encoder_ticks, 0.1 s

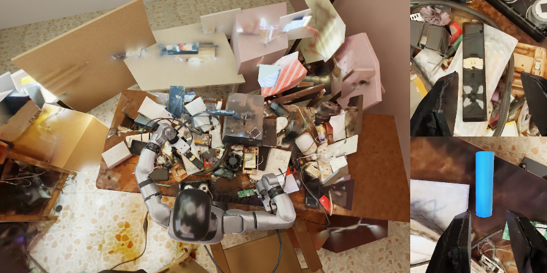R joints -23 -90 29 -16 -78 -85 21, 114 -315 40, -18 -20 -96, -38 92 -12, 31. L joints -95 48 -95 43 -48 -27 -92, 287 84 121, -39 -46 -80, -77 64 1, 58. Camera 63 -17 1096, 31 1 -95, 6 -100 1
1788,1025,2379,1871,1164,1079,2286,31,970,2598,969,2534,1501,1742,1004,58

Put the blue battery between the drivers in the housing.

1792,1021,2384,1875,1163,1077,2287,32,970,2598,969,2534,1501,1742,1004,58
